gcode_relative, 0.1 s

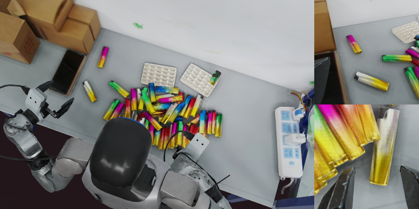R 139 -134 38, 38 -2 -92, -32 -94 -11, 38. L 167 289 170, 90 -35 -25, -35 -94 4, 82. Camera -75 -104 1261, 27 9 -96, 33 -94 0

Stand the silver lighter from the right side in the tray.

T1 G91 G1 X0.5 Y0.6 Z0.5 A0.1 B-0.1 C0.0 S37.7
